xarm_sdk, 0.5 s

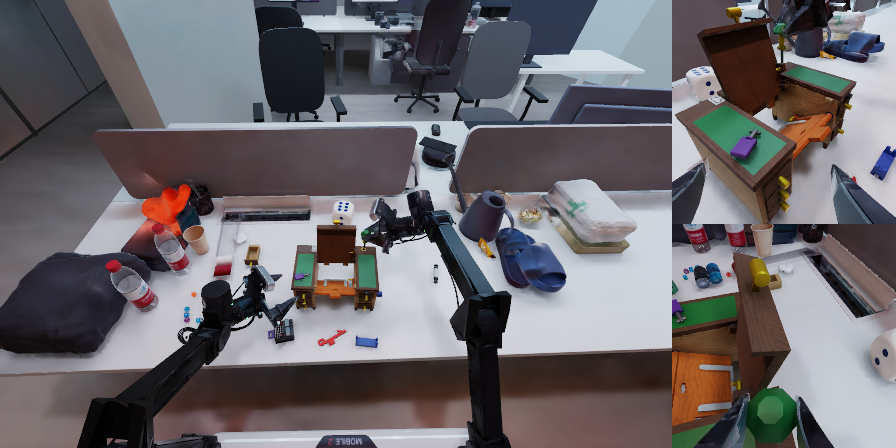R 528 -82 212, 26 82 -51, 95 -30 0, 30. L 360 150 184, 59 -78 -21, -80 -60 -2, 83. Camera -57 29 865, 69 -2 -72, -2 -100 1
right.set_servo_cartesian([527.6, -82.0, 211.9, -179.7, -59.5, 72.1])
right.set_gripper_position(285)
left.set_servo_cartesian([360.3, 150.2, 183.8, -174.2, -77.6, -58.5])
left.set_gripper_position(795)

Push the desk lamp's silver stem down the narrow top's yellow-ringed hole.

right.set_servo_cartesian([528.5, -80.9, 208.6, -180.0, -60.1, 72.4])
right.set_gripper_position(148)
left.set_gripper_position(797)
